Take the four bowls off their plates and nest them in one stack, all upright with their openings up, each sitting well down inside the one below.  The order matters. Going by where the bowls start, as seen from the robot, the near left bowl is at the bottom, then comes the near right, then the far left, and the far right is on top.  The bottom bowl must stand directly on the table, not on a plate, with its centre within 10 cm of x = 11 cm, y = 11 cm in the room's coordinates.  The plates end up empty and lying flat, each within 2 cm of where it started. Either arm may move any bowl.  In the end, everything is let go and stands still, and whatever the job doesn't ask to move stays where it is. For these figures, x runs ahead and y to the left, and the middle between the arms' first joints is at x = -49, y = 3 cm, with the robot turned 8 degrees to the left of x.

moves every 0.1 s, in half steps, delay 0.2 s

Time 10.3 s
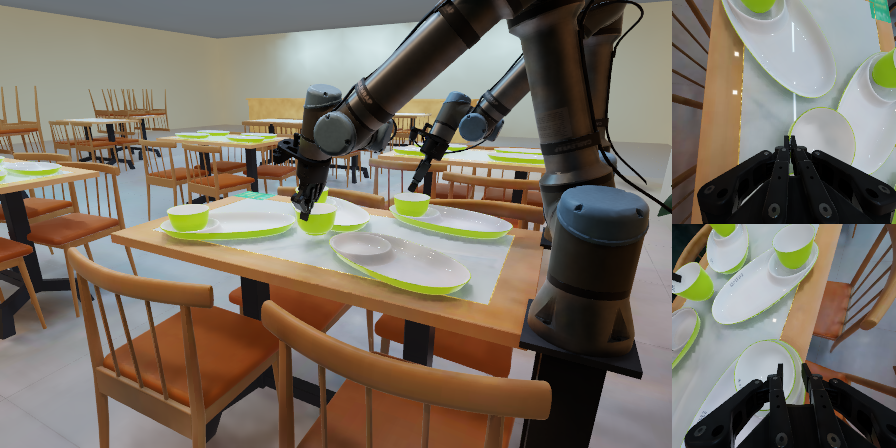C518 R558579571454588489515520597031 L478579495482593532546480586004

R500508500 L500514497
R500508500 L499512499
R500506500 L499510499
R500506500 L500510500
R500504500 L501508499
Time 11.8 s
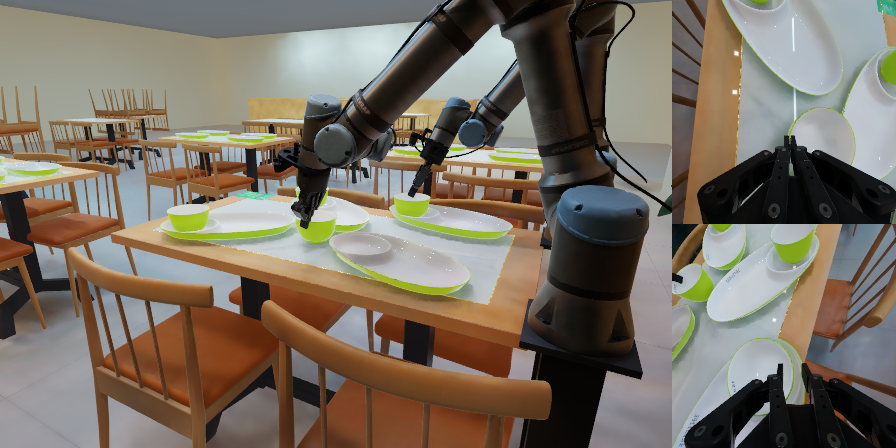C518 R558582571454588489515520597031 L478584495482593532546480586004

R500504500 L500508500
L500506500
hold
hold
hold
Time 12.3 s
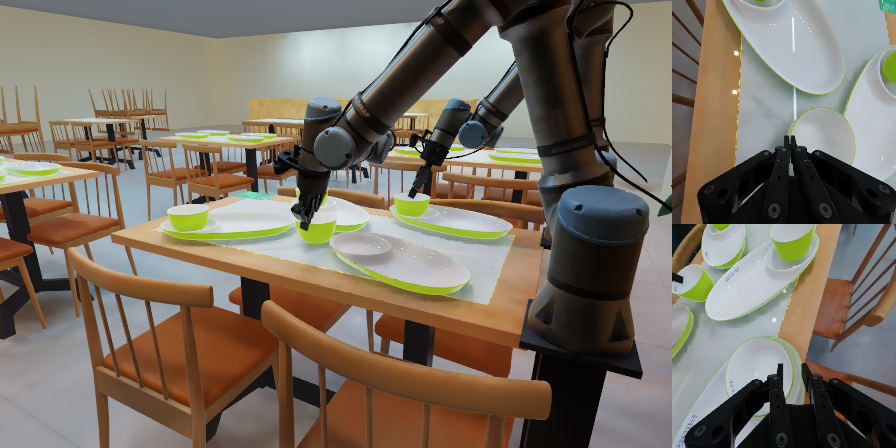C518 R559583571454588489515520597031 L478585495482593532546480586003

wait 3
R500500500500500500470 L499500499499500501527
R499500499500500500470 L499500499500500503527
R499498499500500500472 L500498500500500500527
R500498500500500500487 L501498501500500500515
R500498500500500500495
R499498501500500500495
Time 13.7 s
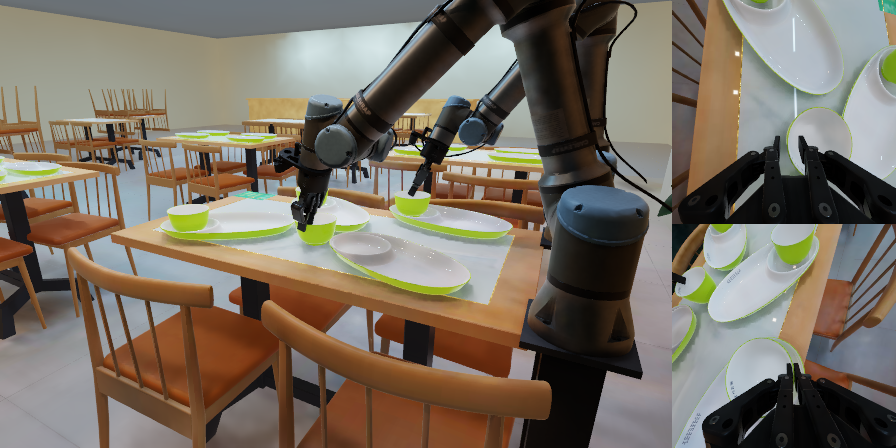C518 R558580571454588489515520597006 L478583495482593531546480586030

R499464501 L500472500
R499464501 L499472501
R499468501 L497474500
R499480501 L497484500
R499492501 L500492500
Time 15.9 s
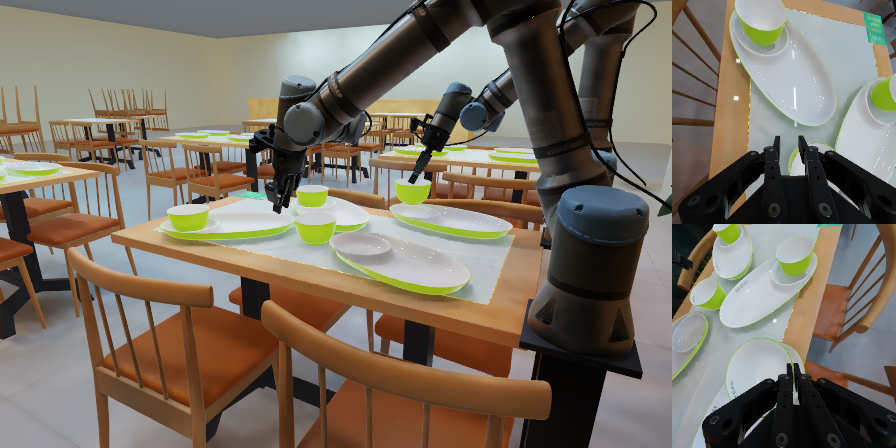C518 R558571571454588489515520597006 L456573501478592533547480586030

L332502531503498506500
L337506529504498507500
L344512525504498507500
L353518520503500506500
L366520516503500506500
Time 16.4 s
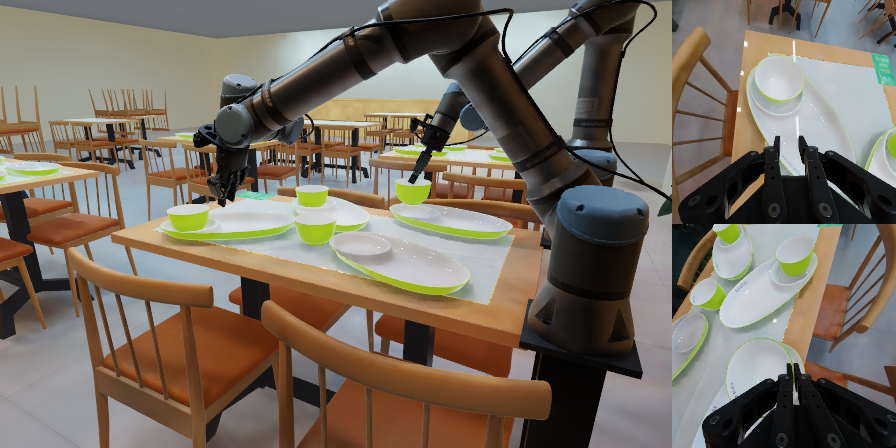C518 R558571571454588489515520597006 L418572509472589536547480586030

L384522511503498506500
L403524506
L422524503502498504500
L443520498
L466516498
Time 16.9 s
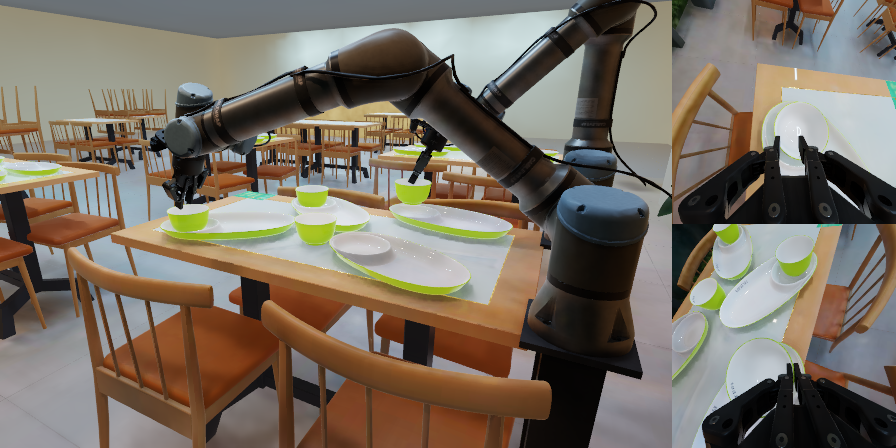C518 R558571571454588489515520597006 L392575512468587537547480586030

L486510497
L496510499
L500508497
L500506497
L500506497
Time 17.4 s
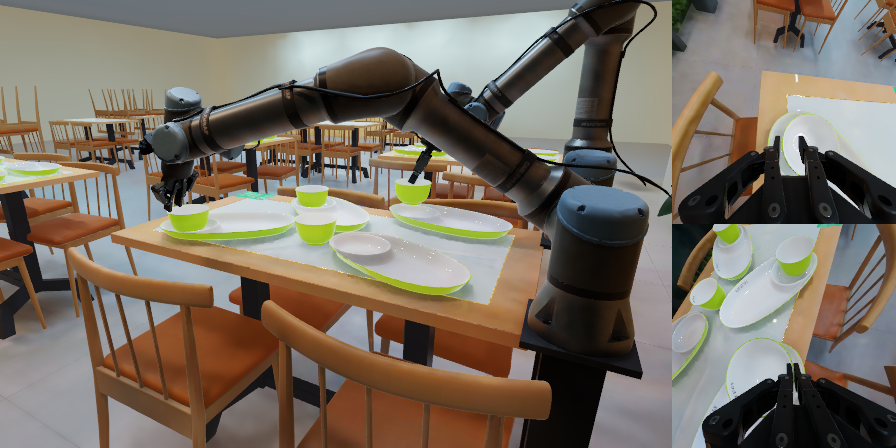C518 R558571571454588489515520597006 L388576512467587537547481586030

L500506497
L500504497
L500504497
L500504497
L499504499
L499504499
L499504499
L500506497
L500506497
L500504500
L500504500
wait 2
L500504500
R479496493
R422488478501498499495
R342480446
R274476403501498496495
R242474353
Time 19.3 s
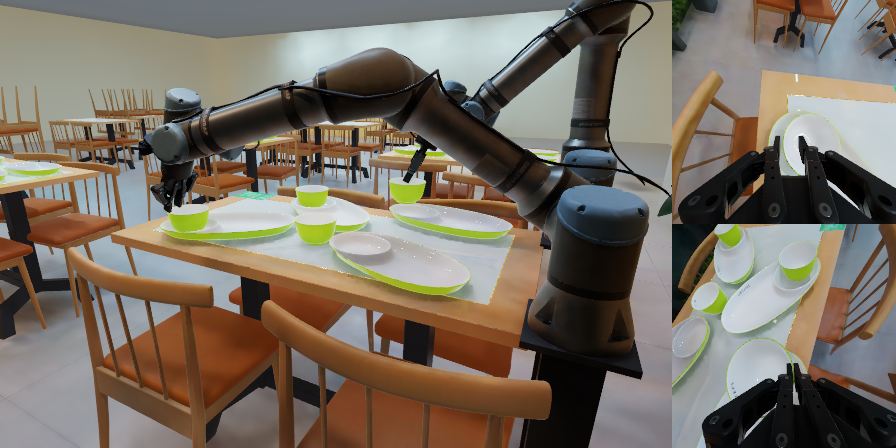C518 R545569567454588489514519597006 L388576512467587537547481586030

R331486391
R340488366500502500495
R342490344499502501495
R319486299
R394496362499500501495
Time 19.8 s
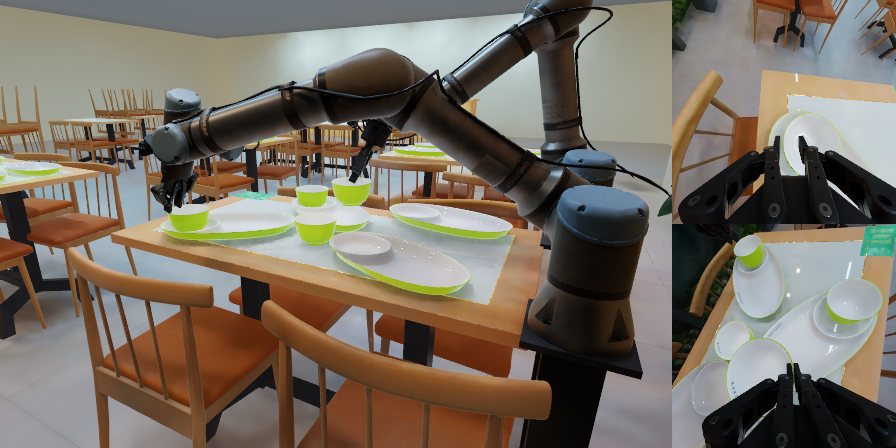C518 R498564536454588489515519597006 L388577512467587537547480586030

R455500435
R490502485
hold
hold
hold
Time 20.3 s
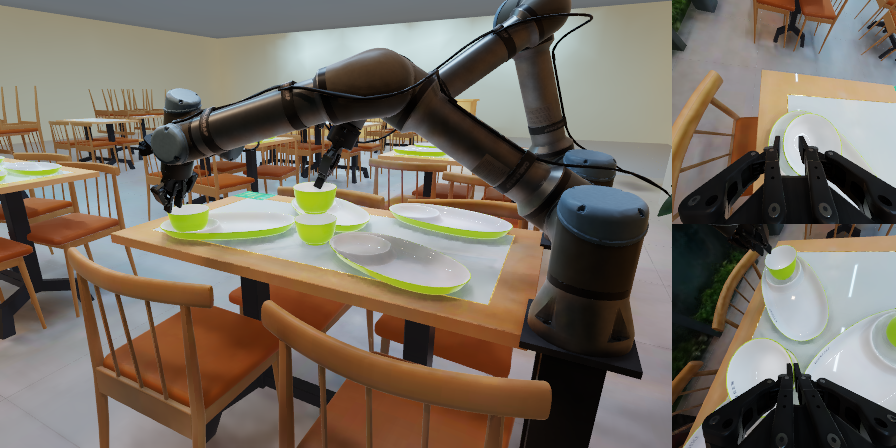C518 R485563519454588489515520597006 L388577512467587537547480586030

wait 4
R500512500 L499506499
R499524501 L499510499
R501524501 L499510499
R501524501 L500508497
R501524501 L500512497
R501526501 L500512497
R503524503 L500512500
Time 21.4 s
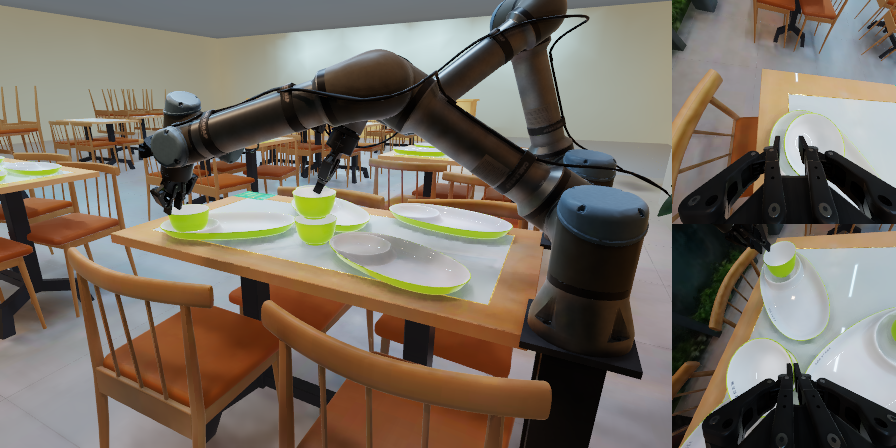C518 R485568519454588489515520597006 L388578512467587537547480586030

R503522503 L500510500
R501522501497500500495 L500510500
R501518501 L501508499
R501516501 L501508499
R501514501 L501508499
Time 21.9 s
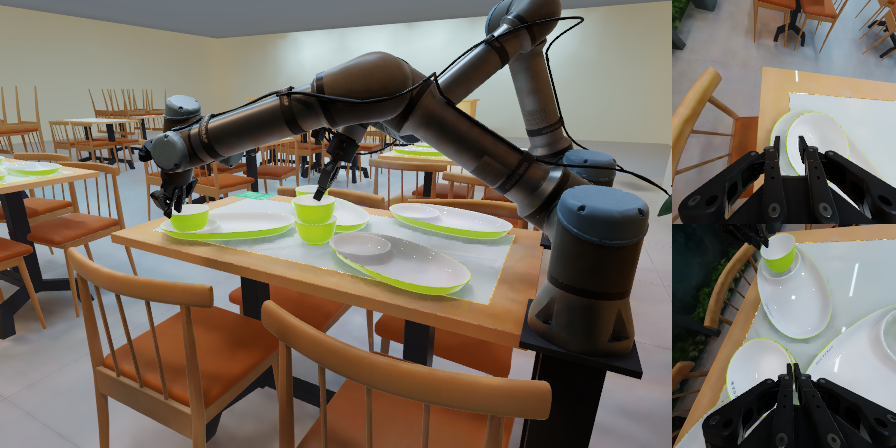C518 R485573519453588488515521597006 L388580512467587537547481586030

R503514500 L500506500
R503514500 L500506500
R503514500 L500506500
R501512501 L500506500
R501510501
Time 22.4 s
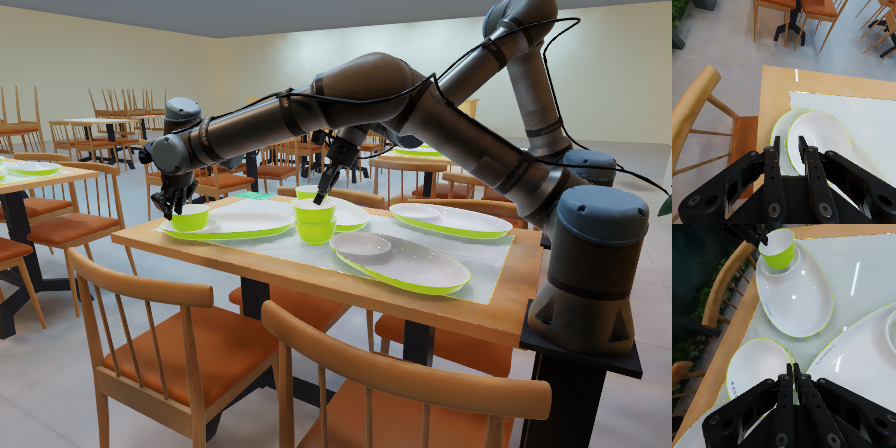C518 R485575519453588488515521597006 L388582512467587537547480586030

R501508501
R503508500 L500504500
R503508500 L500504500
R503508500 L501504499
R501508501 L501504499
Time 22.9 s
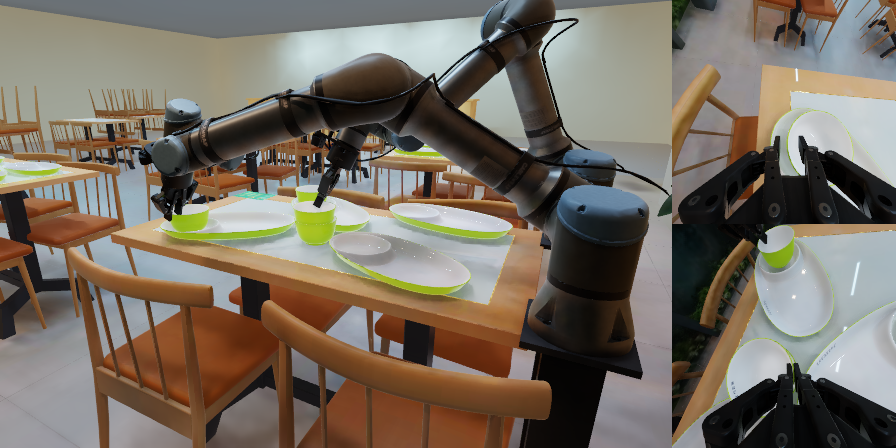C518 R485577519453588488515521597006 L387582512467587537547480586030

R501508501
R501508501
R503508500 L500502500
R503508500
R503508500
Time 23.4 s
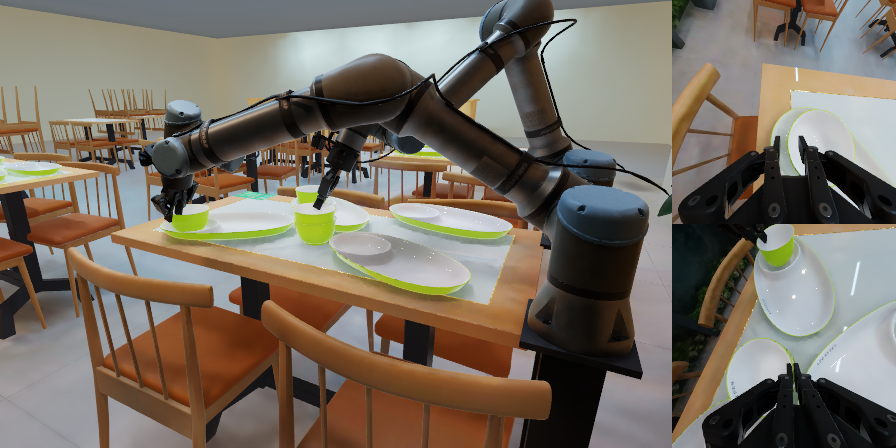C518 R485578519453588488515521597006 L388583511467587537547480586030

R501508501 L500504500
R501508501
R501506501
R503504500
R503502500
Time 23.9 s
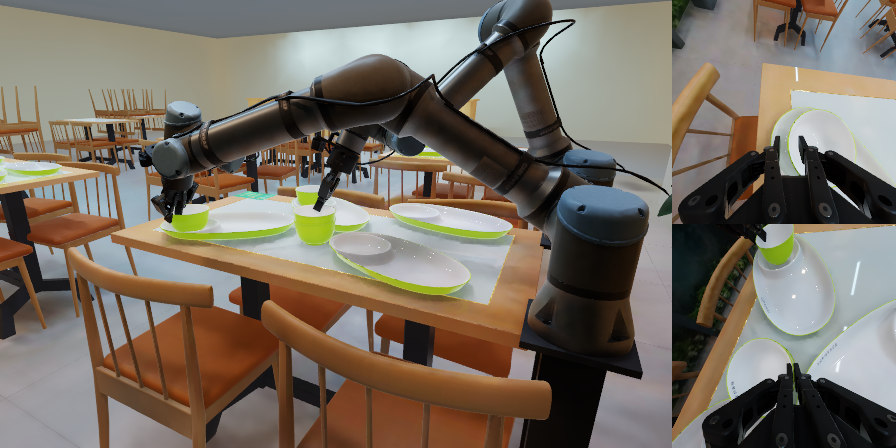C518 R484579519453588488515521597006 L388583511467587537547480586030

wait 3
R501502501500500500526 L500500500500500500469
R501500501500500500526 L500500500500500500469
R501500501500500500525 L500500500500500500470
R501500501500500500513 L500498500500500500486
L500498500500500500495
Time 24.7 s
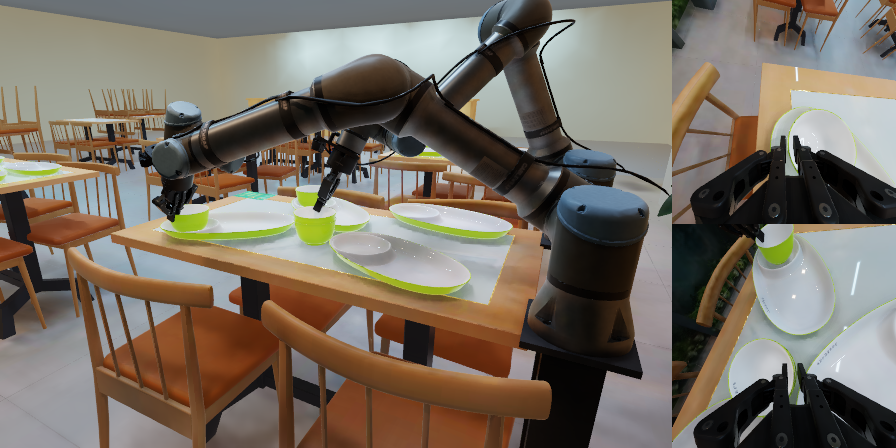C518 R485580519453588488515521597030 L388583511467587537547480586005

R501498501 L500498500500500500495
R500488500 L500486500500500500495
R500478500 L500474500
R500470500 L500462500
R500468500 L497454500
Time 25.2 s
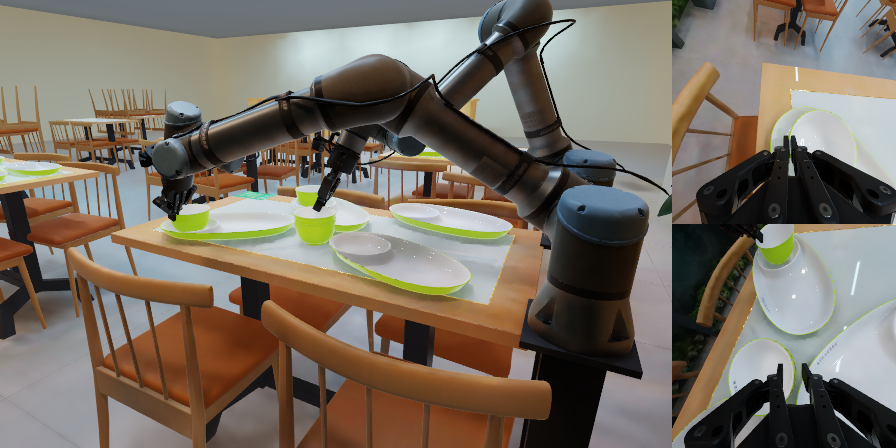C518 R485578519454588488515521597031 L388583511468587537547480586005

R500470500 L497456500
R500470500 L497456500
R499472501 L499460501
R499480501 L500470500
R500490500 L500482500
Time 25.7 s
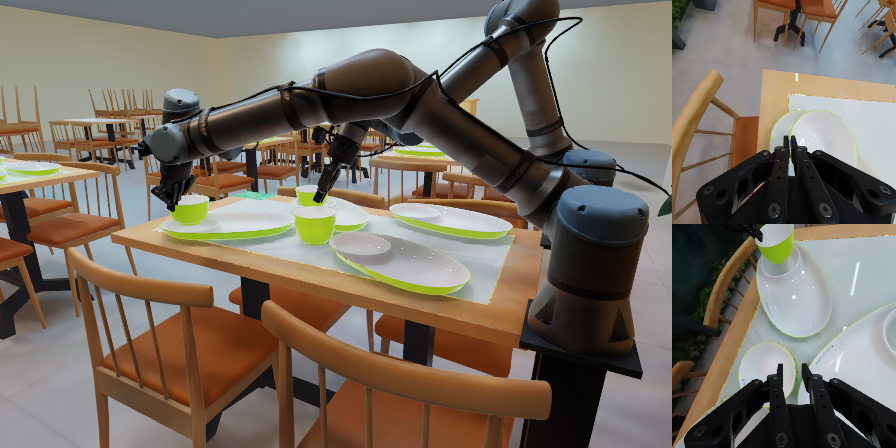C518 R485572519453588488515521597031 L388575511468587537547480586005

R500498500 L500488500
L499492501
L499492501
L499494501
L500496500
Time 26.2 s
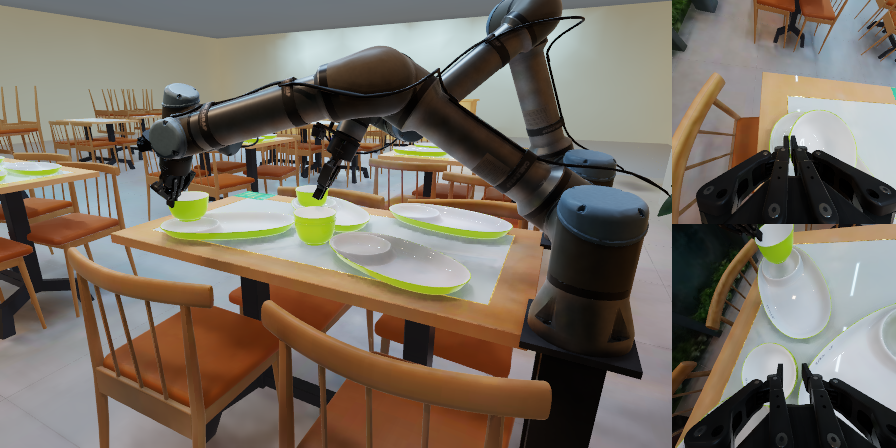C518 R485571519453588488515521597031 L388574511468587537547480586005

L500496500
L500496500
L500496500
L500496500
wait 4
R493500516501500499500
R477504559501500496500
R459508621503498491500
R449514684504498487500
R454518727503498486500
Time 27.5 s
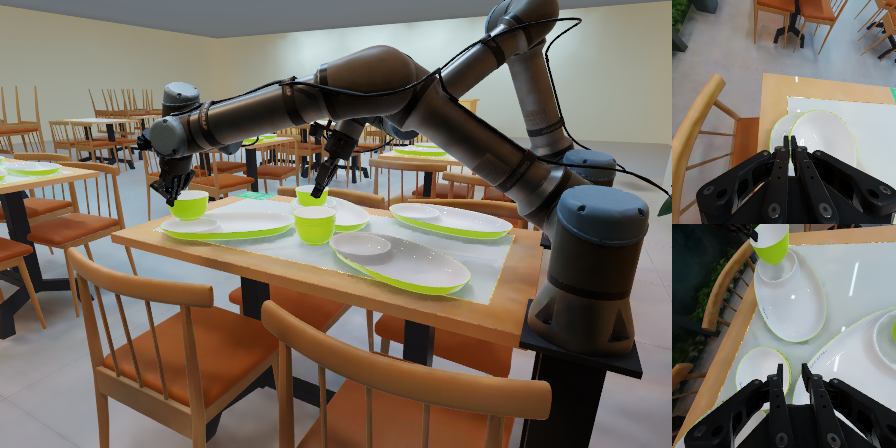C518 R481571529455589488515520597031 L388573511467587537547480586005

R472520752500498486500
R494520755497498489500
R514518735496498490500
R524518692496498493500
R523512624
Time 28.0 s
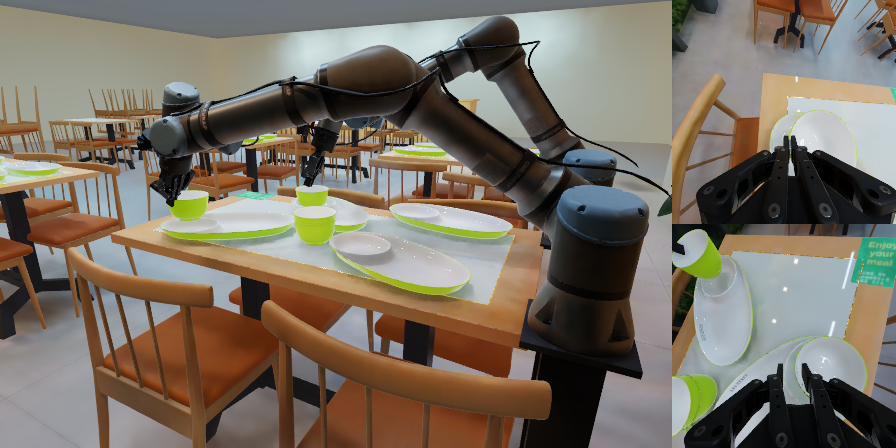C518 R476575584464593488515519597031 L388573511467587537547480586005

R514508555
R505502513
hold
hold
hold
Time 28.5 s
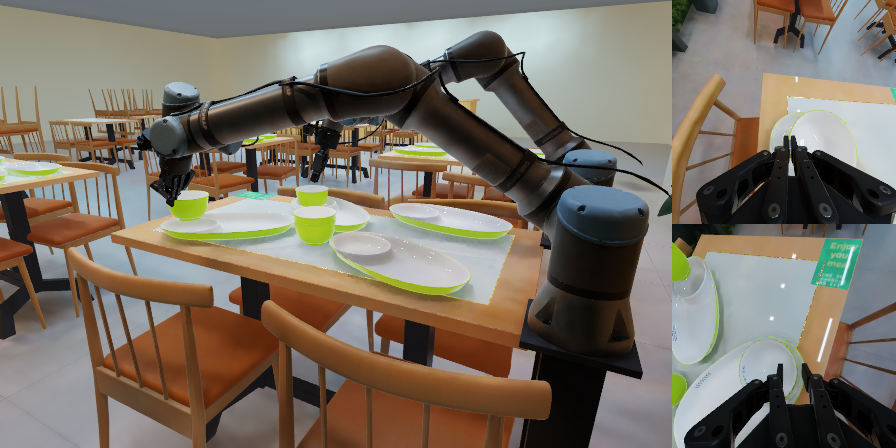C518 R479576599466593486514520597031 L388573511467587537547480586005

L503496500
L514490500
L534482499
L554474499
L574466498
L590462495
L607462492
L624462489
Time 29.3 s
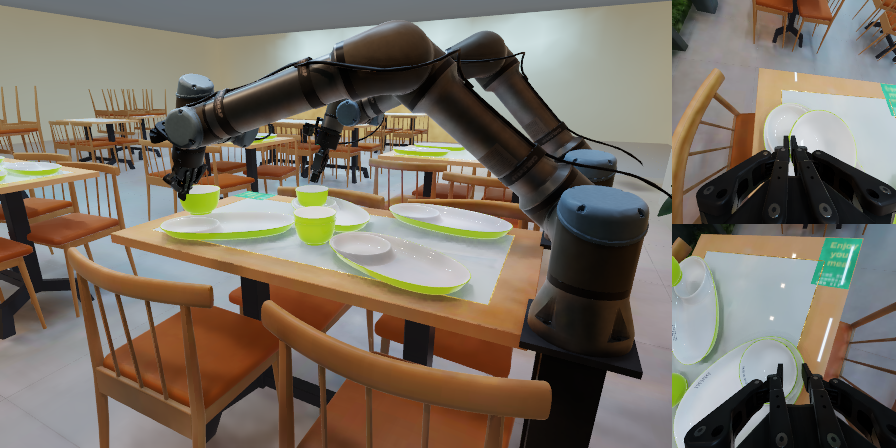C518 R479576599466593486514520597031 L401567510467587537547480586005

L638466483
L649470477
L655478474
L658484471
L658492468
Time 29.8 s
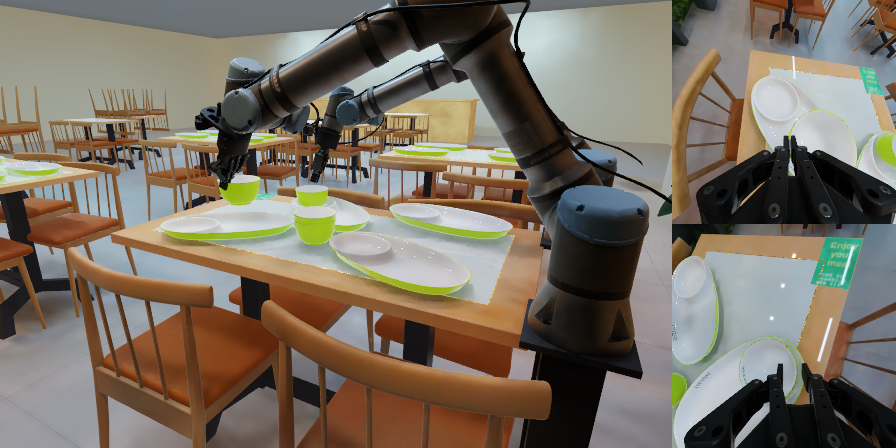C518 R479576599466593486514520597031 L433560506467587537547480586005

L652498465
L641504466
L624508469
L603510474
L579510481
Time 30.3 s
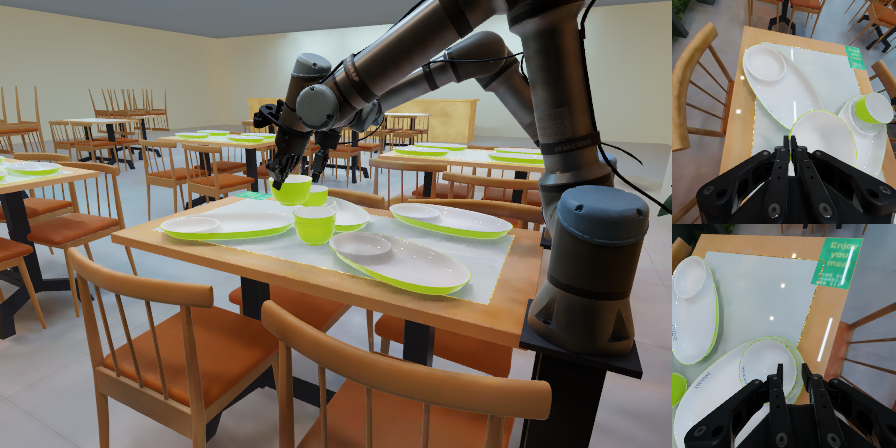C518 R479576599466593486514520597031 L466560498467587537547481586005

L548506488
L521504495
L504502498
hold
hold
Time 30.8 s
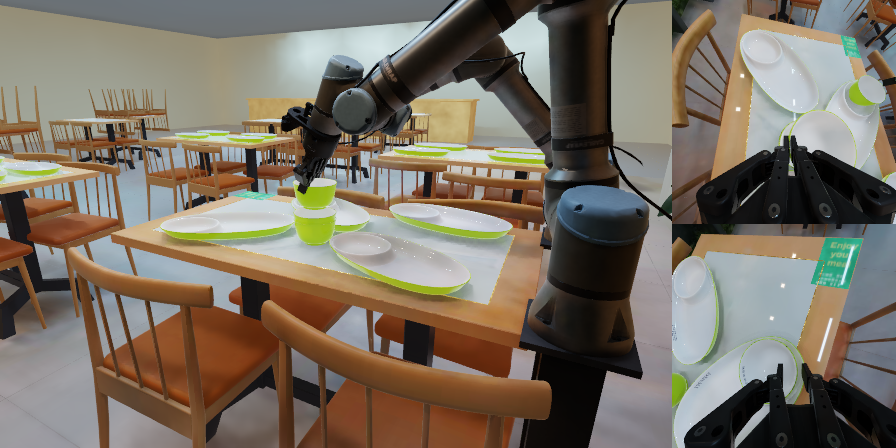C518 R479576599466593486514520597031 L477561495467587537547481586005

hold
R501506501 L500514500
R503512503 L499524501
R503510503 L500524500
R503510503 L500522500501500499495
R501510501 L500522500
R501512501 L499522499
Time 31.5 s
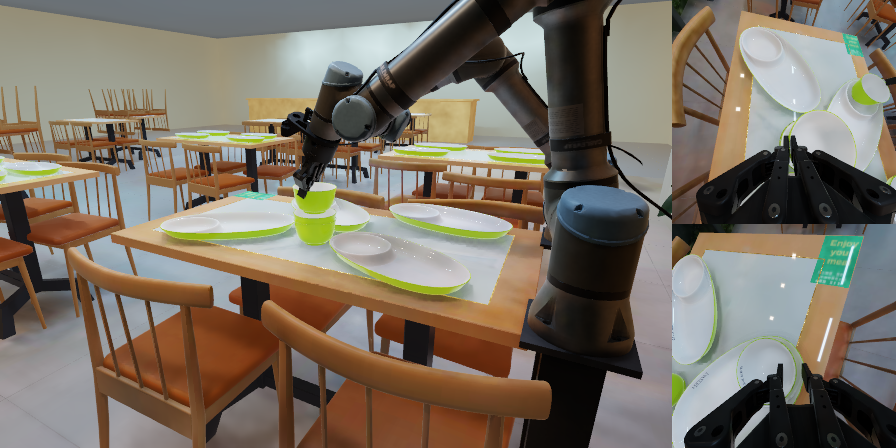C518 R479578599466593486514520597031 L477564495467587537547480586005

R501512501 L499520499
R501510501 L499520499
R501510501 L500520500
R503508500 L500518500
R503508500 L500516500
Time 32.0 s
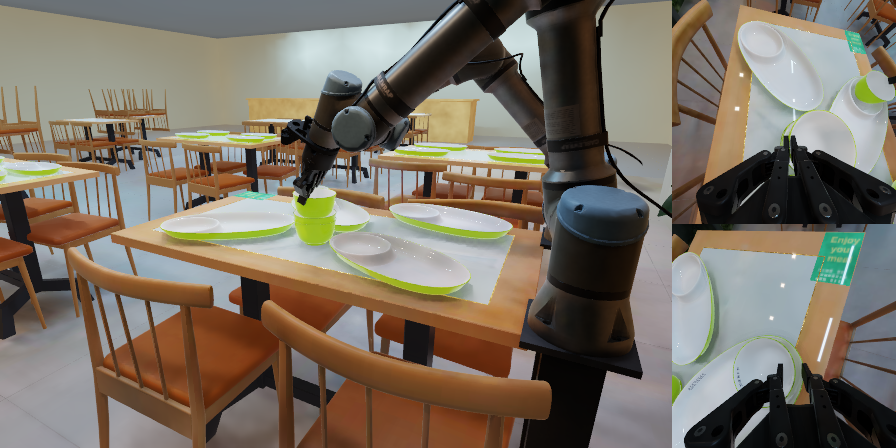C518 R479580600466593486514520597031 L477568495467587538547480586005

R501508501 L500514500
R501506501 L501514499
R501506501 L501512499
R501504501 L500512500
R501504501 L500510500
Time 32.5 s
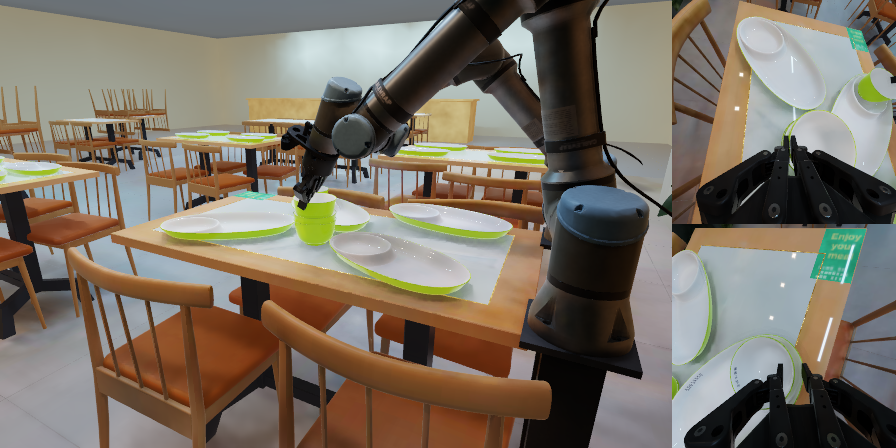C518 R479581600466593486514520597031 L477571495467587538547480586005

R501504501 L500510500
R500506500 L500508500
R500506500 L500508500
R500504500 L500508500
R500502500 L500508500
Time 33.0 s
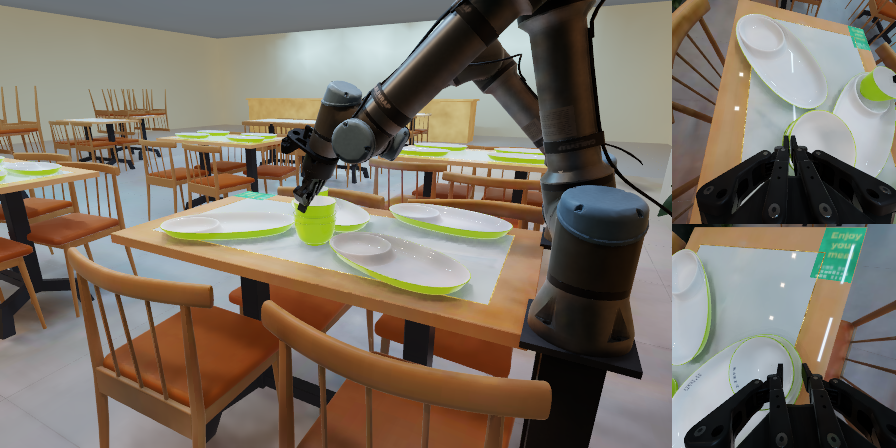C518 R479582600466593486514520597031 L477573495467587538547480586005

R501504499 L500508500
R501504499 L500508500
R500504500 L500508500
L500506500
R500502500 L501506499
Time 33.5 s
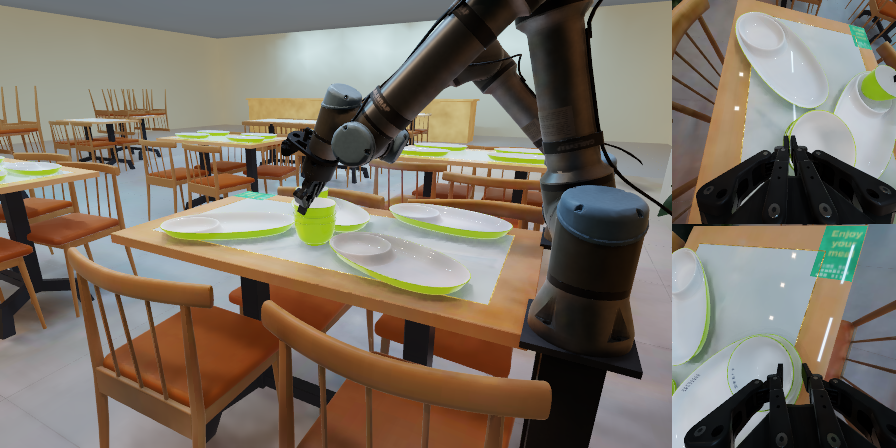C518 R479583600466593486514520597031 L477574495467587538547480586005

R500500500 L501508499
L500508500
R500502500 L500508500
L500504500
hold
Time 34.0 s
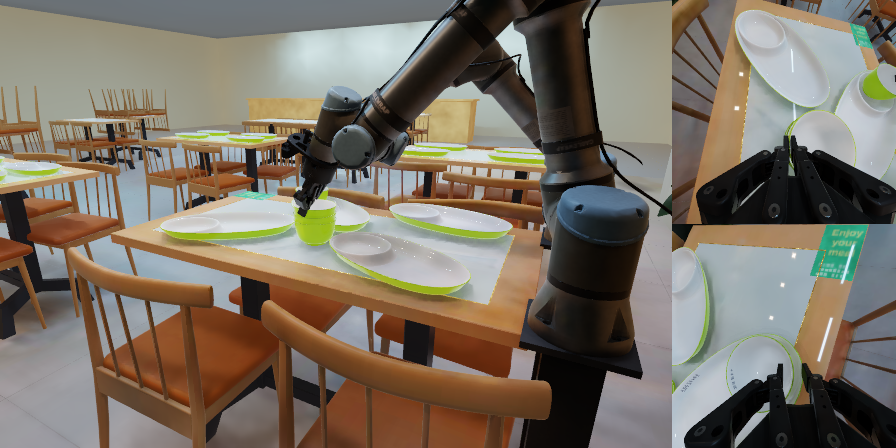C518 R479583600466593486514520597031 L477575495468587538547480586005

hold
hold
R500500500500500500469 L500502500501500499540
R500498500500500500469 L500502500501500499540
R500498500500500500472 L500500500501500499540
R500498500500500500487 L500500500499500499540
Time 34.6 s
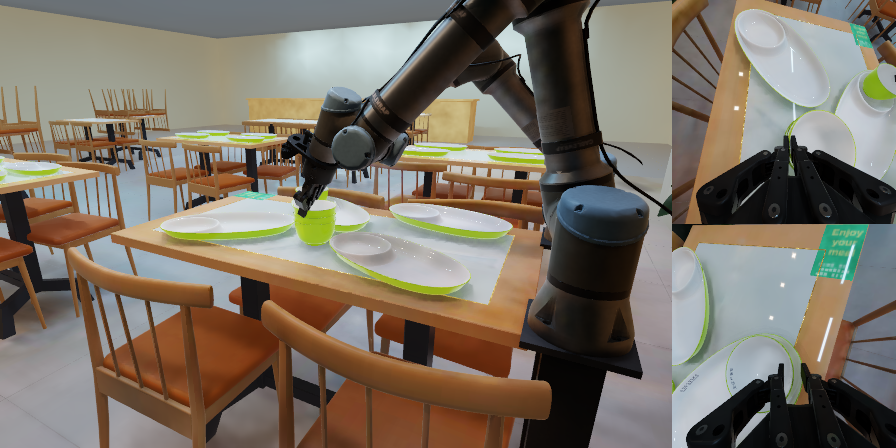C518 R479583600466593486514520597014 L477576495468586539547479586017

L500500500499500499540
R500496500 L499498499500500500540
R500484500 L500490500500500500531
R500472500 L500480500500500500518
R499462501 L500474500500500500505
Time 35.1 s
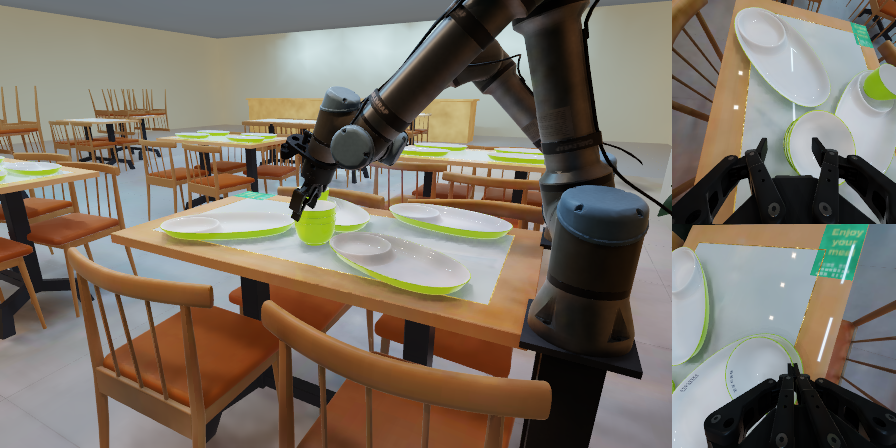C518 R479583600466593486515520597003 L477576495468587538546479586082

R499462501 L500472500
R499462501 L499472501
R499460501 L499472501
R499460501 L499474501
R499464501 L500476500
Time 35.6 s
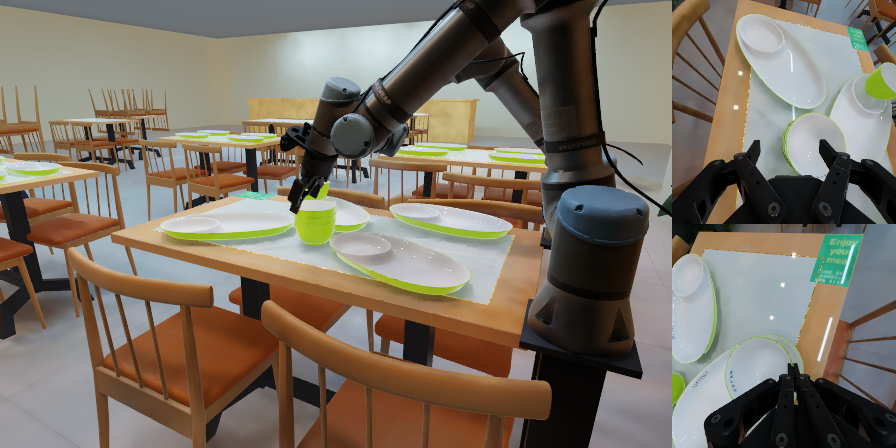C518 R479576600466593486515520597003 L477570495469587538546479586087

R499476501 L500484500
R499488501 L500492500
R500494500
R500494500
R499494501
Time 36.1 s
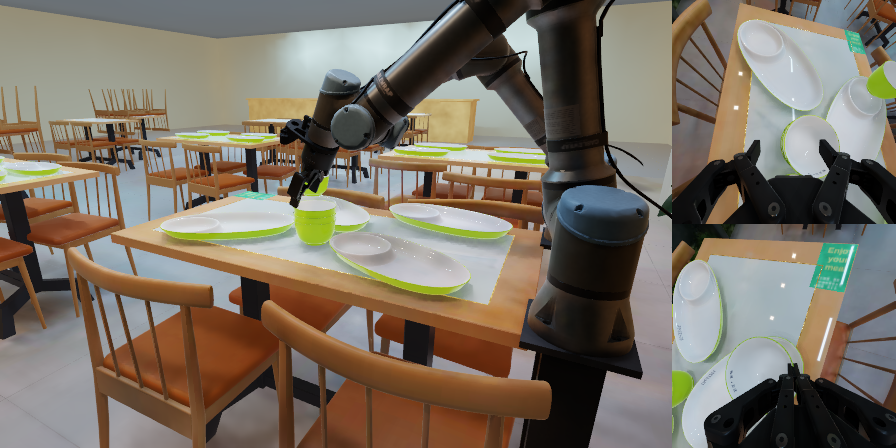C518 R479572600466593486514520597003 L477567495468587538546479586087

R499496501
R499496501
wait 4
L493486485
L477454443
L462414386
L463386345
L476378336
L494394359
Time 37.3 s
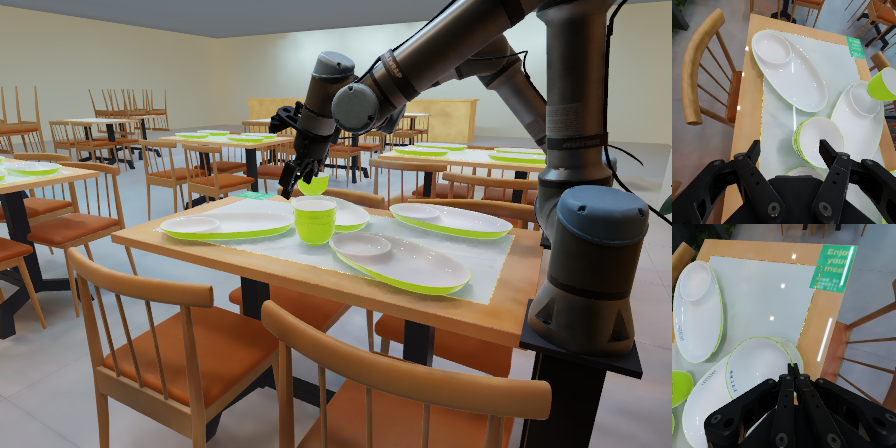C518 R479572600466593486514520597003 L471554478469587538546479586087

L502428405
L502468458
L498492490
hold
hold
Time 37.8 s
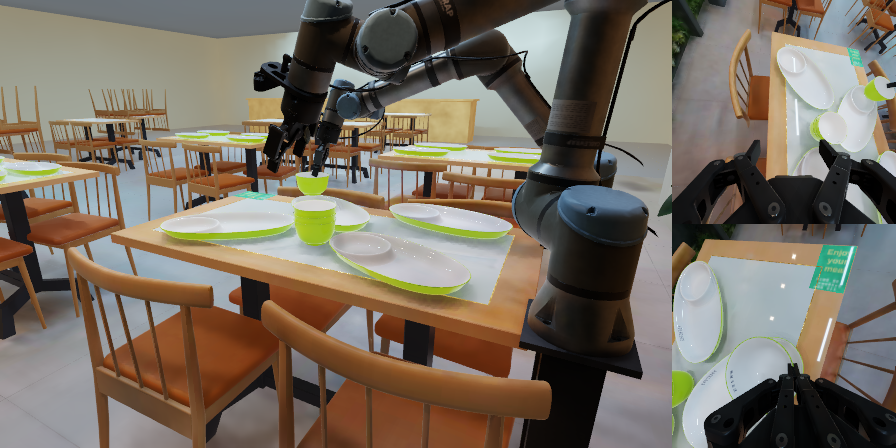C518 R479571600466593486514520597003 L471539458468587538546479586087

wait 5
R493488461
R480460362500500497498
R477430237501500496498
R485446292
R509442265
R534442242501500499498
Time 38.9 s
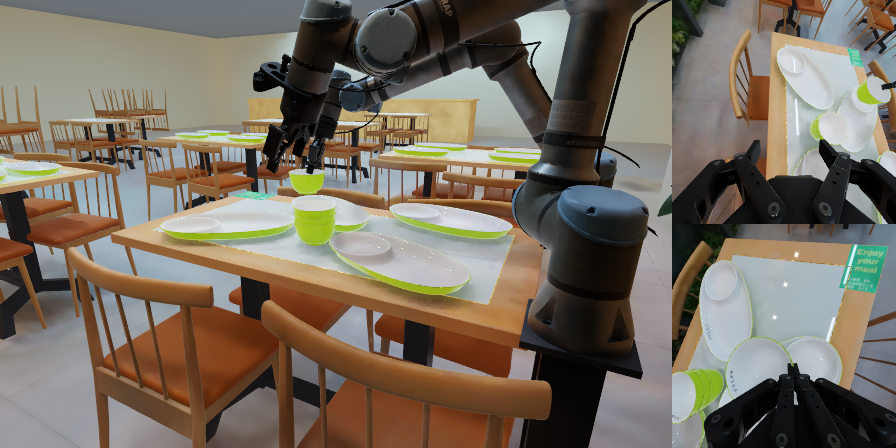C518 R476561565467594486514519597003 L471539458468587538546479586087

R532448273
R541462332
R536480387
R530482405
R508498480
